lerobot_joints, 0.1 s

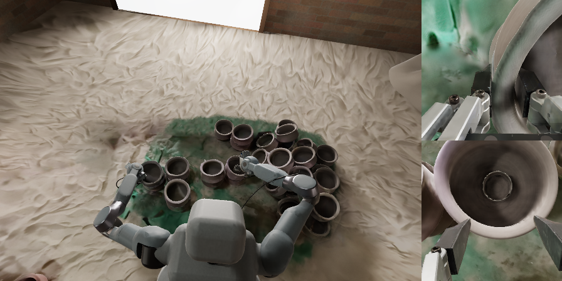R joints 20 56 -84 79 127 -27 35, 611 -160 257, 37 6 -93, 17 -99 0, 65. L joints 34 -35 9 -63 -128 26 -57, 487 545 160, 17 15 -97, 84 -54 7, 20. Camera -100 12 1626, 56 4 -83, 9 -100 1
{"right_j1.pos": 19.9, "right_j2.pos": 56.1, "right_j3.pos": -84.3, "right_j4.pos": 78.7, "right_j5.pos": 127.2, "right_j6.pos": -27.1, "right_j7.pos": 34.8, "right_grip.pos": 65, "left_j1.pos": 34.4, "left_j2.pos": -35.4, "left_j3.pos": 9.3, "left_j4.pos": -63.3, "left_j5.pos": -128.3, "left_j6.pos": 26.4, "left_j7.pos": -57.1, "left_grip.pos": 20}

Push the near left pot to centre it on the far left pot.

{"right_j1.pos": 19.9, "right_j2.pos": 56.1, "right_j3.pos": -84.3, "right_j4.pos": 78.7, "right_j5.pos": 127.2, "right_j6.pos": -27.1, "right_j7.pos": 34.8, "right_grip.pos": 65, "left_j1.pos": 34.4, "left_j2.pos": -35.4, "left_j3.pos": 9.3, "left_j4.pos": -63.3, "left_j5.pos": -128.3, "left_j6.pos": 26.4, "left_j7.pos": -57.1, "left_grip.pos": 11}
